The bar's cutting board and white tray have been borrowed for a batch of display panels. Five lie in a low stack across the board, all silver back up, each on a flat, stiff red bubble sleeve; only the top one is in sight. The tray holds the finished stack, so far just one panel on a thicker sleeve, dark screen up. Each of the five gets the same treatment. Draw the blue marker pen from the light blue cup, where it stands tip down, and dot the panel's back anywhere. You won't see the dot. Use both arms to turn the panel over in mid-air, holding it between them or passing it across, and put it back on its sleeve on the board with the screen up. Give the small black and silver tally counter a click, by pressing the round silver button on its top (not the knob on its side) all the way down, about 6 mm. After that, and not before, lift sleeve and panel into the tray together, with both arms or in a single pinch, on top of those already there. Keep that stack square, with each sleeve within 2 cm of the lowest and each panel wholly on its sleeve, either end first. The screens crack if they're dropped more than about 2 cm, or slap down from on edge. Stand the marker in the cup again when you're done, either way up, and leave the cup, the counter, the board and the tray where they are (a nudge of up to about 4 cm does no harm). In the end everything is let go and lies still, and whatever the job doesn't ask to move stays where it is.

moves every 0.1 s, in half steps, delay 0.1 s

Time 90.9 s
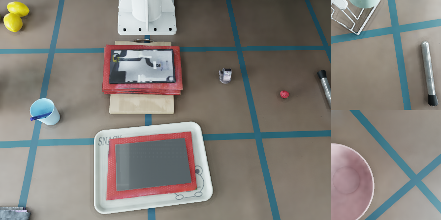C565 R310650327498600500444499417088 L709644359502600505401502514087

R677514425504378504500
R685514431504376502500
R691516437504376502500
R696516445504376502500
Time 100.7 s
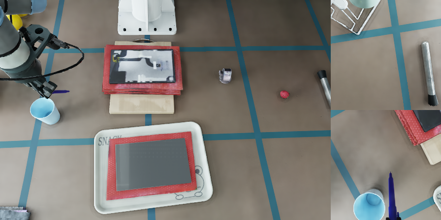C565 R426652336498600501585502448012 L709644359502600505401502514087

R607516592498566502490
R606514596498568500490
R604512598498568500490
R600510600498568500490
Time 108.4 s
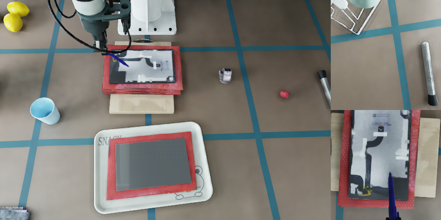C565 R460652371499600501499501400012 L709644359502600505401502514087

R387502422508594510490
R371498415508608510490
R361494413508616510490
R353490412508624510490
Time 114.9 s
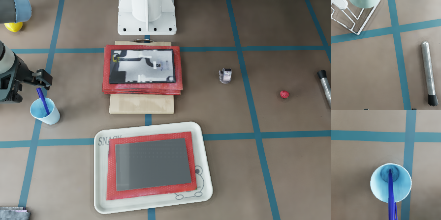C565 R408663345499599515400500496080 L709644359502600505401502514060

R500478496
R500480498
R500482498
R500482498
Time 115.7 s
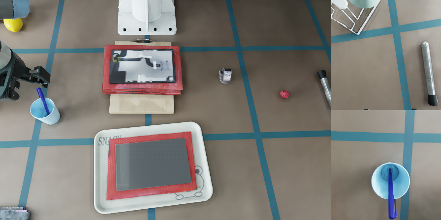C565 R408660345499599515400500496080 L709644359502600505401502514060

R500486498
R500486498
R500486498
R500488498
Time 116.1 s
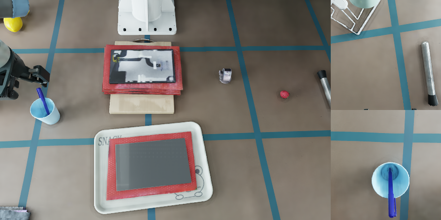C565 R408659345499599515400500496080 L709644359502600505401502514060

R500488498
R500488498
R500486498
R500488498
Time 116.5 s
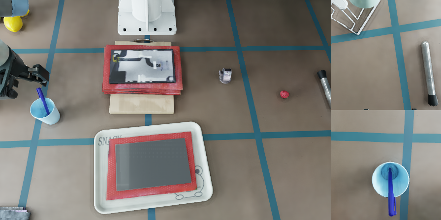C565 R408658345499599515400500496080 L709644359502600505401502514060

R500490498
R500492498
R500494498
R500494498
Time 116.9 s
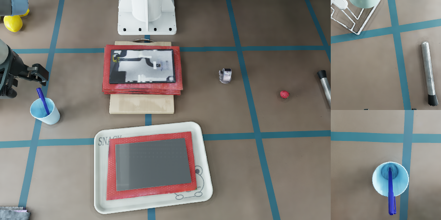C565 R408657345499599515400500496080 L709644359502600505401502514060

R500496498
hold
hold
hold
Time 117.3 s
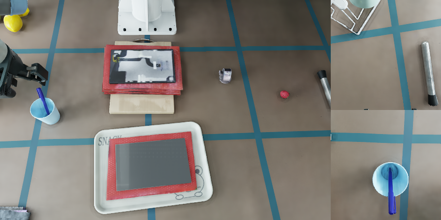C565 R408656345500599515400500496080 L709644359502600505401502514060

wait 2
R516510505
R561530518496496500500
R628556545490494500500
R703582580484494495500
R681572573486494495500
R726580607482496489500
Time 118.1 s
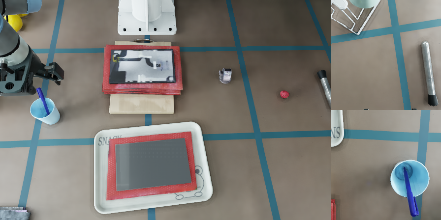C565 R424663350500599511400500494080 L709644359502600505401502514060

R673558585486498489500
R712560618487500483500
R733556645487504477500
R691542623491504480500
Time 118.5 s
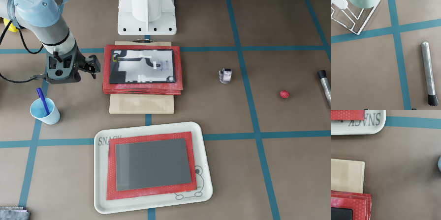C565 R448670362505600504400505493080 L709644359502600505401502514060

R687534633493506478500
R648524612495506482500
R605516582499504486500
R566510555498502490500
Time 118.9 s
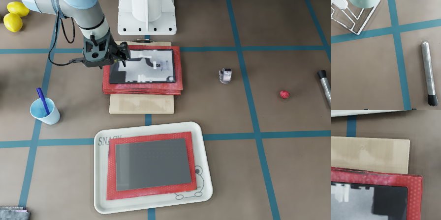C565 R469674377514599501401514495080 L709644359502600505401502514060

R537506531
R517504517
R510504510
R504502506
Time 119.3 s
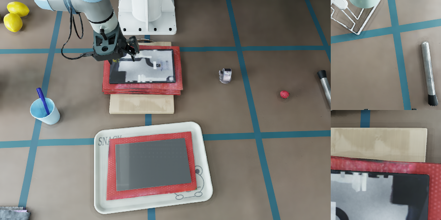C565 R474675380516599501401516495080 L709644359502600505401502514060

R502502504
hold
hold
hold
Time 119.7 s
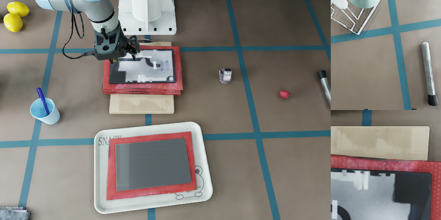C565 R474675381516599501401516495080 L709644359502600505401502514060

hold
L492502500502500502500
L470506503504502506500
L436512506509506516500
L392518508515510527500
L344522510521514537500
L299522514526516549500
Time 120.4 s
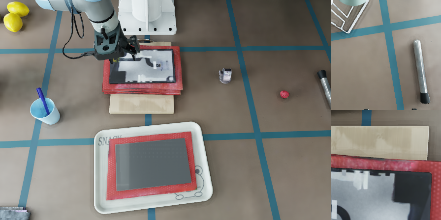C565 R474675381516599501401516495080 L700645360495599509401494516060

L259520519530516559500
L223512524531516567500
L277506518524512553500
L257498519524508557500
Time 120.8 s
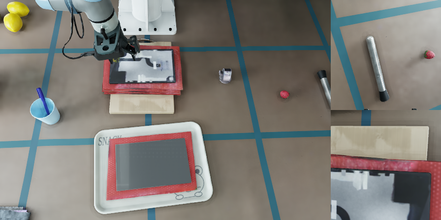C565 R474675381516599501401516495080 L672648363472593523407468520060

L239490518522504561500
L289490514516502551500
L261482511516498557500
L240476508516494561500
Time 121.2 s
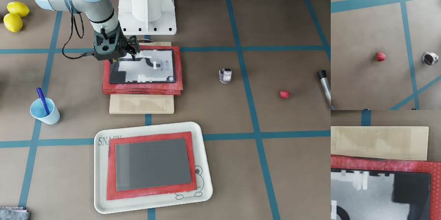C565 R474675381516599501401516495080 L644647365453583531418446518060

L290478504512494548500
L266474501512488552500
L252472495510482552500
L232470488506476556500
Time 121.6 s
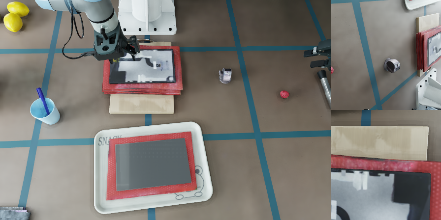C565 R474675381516599501401516495080 L616644365435568533431428512060

L286476488504480542500
L289480482500474540500
L297486476499470536500
L293490472495466532500
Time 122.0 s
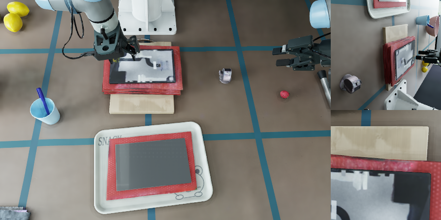C565 R474675381516599501401516495080 L588641363420553527446416504060

L299498470493462528500
L315504469489462522500
L339510472487462516500
L367514475488466510500
